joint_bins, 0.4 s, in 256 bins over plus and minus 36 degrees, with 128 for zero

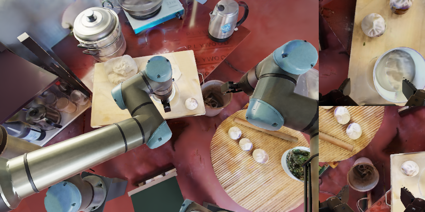R joints 76 -93 111 -117 -81 -24, 518 -250 224, 18 13 -97, -21 97 9, 87. L joints 43 -81 109 -121 -83 19, 479 37 142, 13 6 -99, 90 42 14, 87. Camera 181 -90 852, 34 19 -92, 22 -97 -12

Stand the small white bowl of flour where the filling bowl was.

128 128 128 128 128 128 255 149 102 134 132 128 108 255
